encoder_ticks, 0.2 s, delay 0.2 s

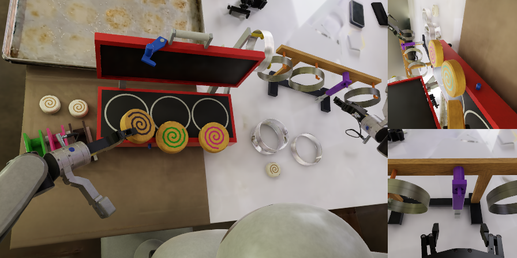R joints 56 104 -54 -91 102 39 -8, 461 -621 178, 76 -20 -62, -26 -96 0, 69. L joints -113 94 121 -126 17 -29 -13, 366 146 152, 43 -81 -40, -10 40 -91, 27. Camera 153 203 864, 29 -31 -91, -11 -95 29
2682,3228,1430,1015,3212,2492,1962,69,764,3123,3424,618,2245,1716,1897,27

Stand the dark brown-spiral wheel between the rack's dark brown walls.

2682,3228,1430,1015,3212,2492,1962,69,559,3003,3453,645,2159,1711,1627,0
